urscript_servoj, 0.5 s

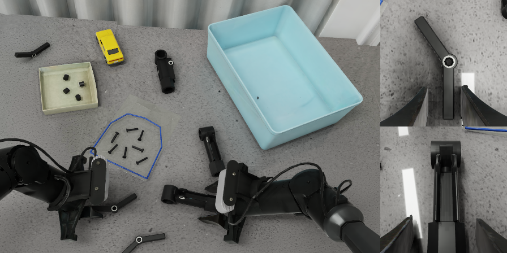R joints 5 83 -35 61 49 -112, 231 -124 16, 15 66 -74, 97 -22 0, 58. L joints -23 85 -48 -35 51 89, 226 104 15, 2 -45 -89, -100 -2 -1, 28. Camera 0 -3 714, 50 -10 -86, -2 -99 11
servoj([0.0954, 1.4479, -0.6033, 1.0649, 0.8487, -1.9612]) # right
rq_move(107) # right
servoj([-0.4075, 1.4753, -0.8345, -0.6054, 0.8851, 1.5567]) # left
rq_move(183) # left

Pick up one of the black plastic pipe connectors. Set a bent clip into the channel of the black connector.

servoj([0.0997, 1.4578, -0.6025, 1.0594, 0.8466, -1.9668]) # right
servoj([-0.4089, 1.4793, -0.8348, -0.6110, 0.8983, 1.5644]) # left
rq_move(186) # left
